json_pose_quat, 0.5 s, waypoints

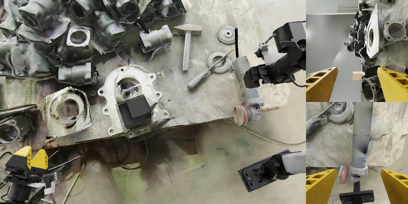R 294 -371 140, 11 -2 -99, -18 -98 0, 83. L 327 406 155, 85 -52 -1, -1 0 -100, 74. Camera 151 86 807, 29 -11 -95, -35 -94 0
{"right": {"position": [0.294, -0.371, 0.140], "rotation": [0.003, 0.994, -0.091, 0.057], "gripper": 0.083}, "left": {"position": [0.327, 0.406, 0.155], "rotation": [0.344, -0.347, 0.619, -0.615], "gripper": 0.074}}

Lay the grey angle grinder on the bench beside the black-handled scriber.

{"right": {"position": [0.294, -0.370, 0.138], "rotation": [0.003, 0.994, -0.090, 0.055]}, "left": {"position": [0.321, 0.405, 0.157], "rotation": [0.350, -0.350, 0.618, -0.611], "gripper": 0.075}}
